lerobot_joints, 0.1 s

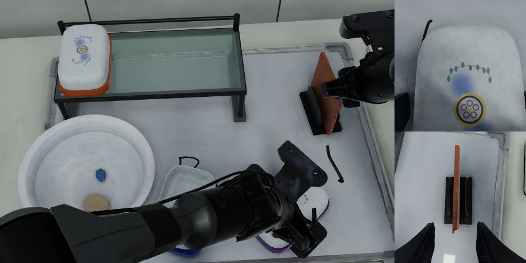R joints 12 96 -68 -3 36 4, 414 -241 162, 50 7 -86, 13 -99 -1, 35. L joints -59 127 -85 13 23 -19, 276 -140 35, 31 -39 -87, -78 -62 0, 98. Camera 2 7 729, 52 -2 -85, -5 -100 -1
{"right_j1.pos": 12.1, "right_j2.pos": 95.8, "right_j3.pos": -67.5, "right_j4.pos": -2.8, "right_j5.pos": 36.0, "right_j6.pos": 4.4, "right_grip.pos": 35, "left_j1.pos": -58.9, "left_j2.pos": 126.8, "left_j3.pos": -84.9, "left_j4.pos": 13.0, "left_j5.pos": 23.3, "left_j6.pos": -19.4, "left_grip.pos": 98}

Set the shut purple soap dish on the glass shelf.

{"right_j1.pos": 12.1, "right_j2.pos": 95.8, "right_j3.pos": -67.5, "right_j4.pos": -2.8, "right_j5.pos": 36.0, "right_j6.pos": 4.4, "right_grip.pos": 36, "left_j1.pos": -58.8, "left_j2.pos": 126.7, "left_j3.pos": -84.3, "left_j4.pos": 12.5, "left_j5.pos": 22.7, "left_j6.pos": -18.6, "left_grip.pos": 87}
